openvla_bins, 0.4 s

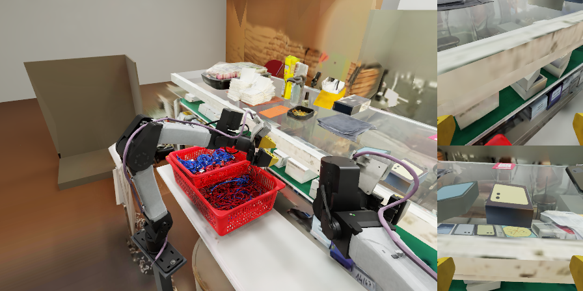R 365 101 565, 85 -14 51, 52 37 -77, 92. L 188 23 833, 96 28 2, -12 47 -87, 94. Camera 579, 0 -87 -49

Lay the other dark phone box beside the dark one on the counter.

129 128 128 129 129 128 249 128 128 128 128 128 128 254
